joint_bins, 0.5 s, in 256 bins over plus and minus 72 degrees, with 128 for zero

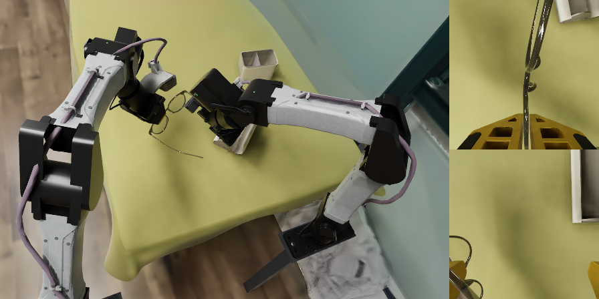R joints 42 95 75 -43 26 89, 342 -97 149, 59 -5 -81, -65 -61 -44, 93. L joints -27 123 115 -68 26 25, 383 31 143, -1 -48 -88, -83 -49 27, 3. Camera -106 176 780, 45 -36 -82, -37 -91 19

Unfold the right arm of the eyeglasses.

141 130 135 117 133 142 255 128 128 128 129 128 127 0
